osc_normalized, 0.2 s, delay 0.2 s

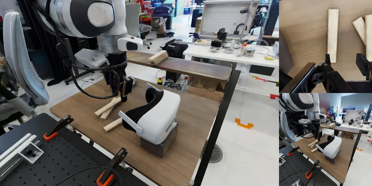R 494 14 104, -3 -1 -100, 18 98 -1, 47. Camera 196 -318 404, 65 52 -55, 60 -80 -4

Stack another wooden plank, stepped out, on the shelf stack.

[-0.027, -0.003, -0.020, 0.000, 0.000, 0.000, -0.11]
